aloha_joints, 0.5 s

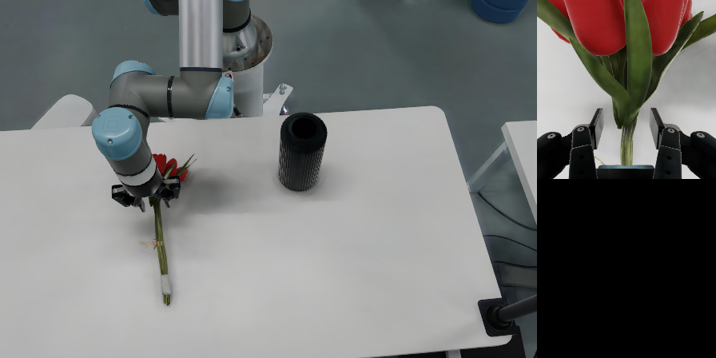R joints 113 -109 -108 -52 91 169, 561 91 60, 0 0 -100, -56 83 0, 52. Camera 832 469 985, -42 -17 -89, -40 91 2
[1.966, -1.906, -1.891, -0.906, 1.582, 2.943, 0.59]

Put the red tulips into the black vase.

[1.965, -1.932, -1.908, -0.868, 1.582, 2.942, 0.06]
